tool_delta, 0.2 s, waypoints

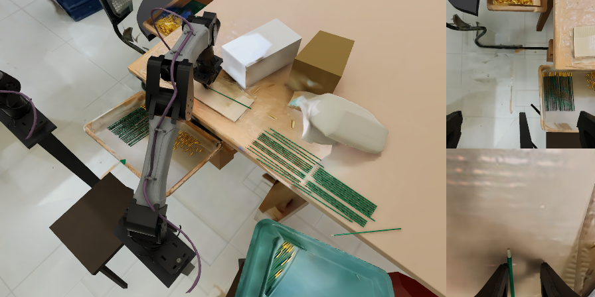R -49 765 643, 5 100 8, 53 -9 84, 25. L -490 468 758, 32 88 36, 77 -2 -63, 90. Camera 785, 0 89 46, 100 0 0

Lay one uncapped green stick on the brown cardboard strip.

R499493469501501500501
